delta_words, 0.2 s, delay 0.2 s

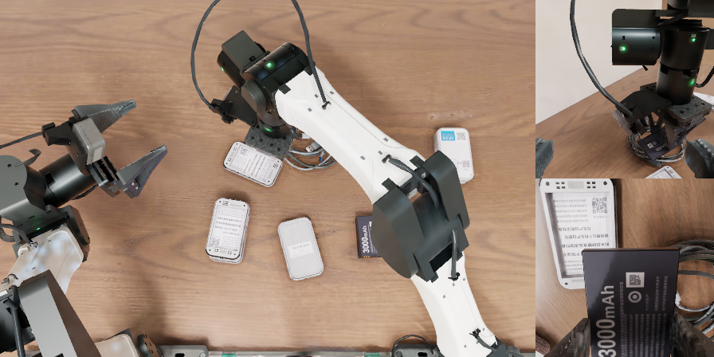R 2 793 346, 2 100 9, 42 -9 90, 47. L -190 651 298, 81 0 58, 58 6 -81, 75. Camera 890, -2 95 33, 100 2 0

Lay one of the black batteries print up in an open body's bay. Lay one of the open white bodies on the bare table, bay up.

R left 15 down 30 near 7 tipnear 1 ccw 1 tipright 2 close 7 L right 1 down 11 near 2 tipnear 4 tipright 2 open 1
